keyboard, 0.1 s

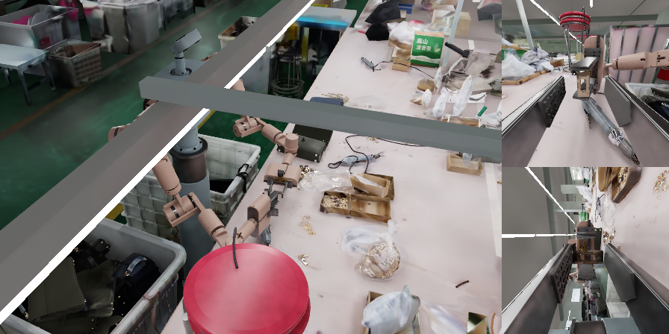R 102 1139 1441, 51 1 86, 0 100 -2, 38. L 106 1137 1470, -26 0 -97, -97 0 26, 50. Camera 1286, 0 56 83, 100 0 0

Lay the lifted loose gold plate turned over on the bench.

R> x6 L> s1 x22
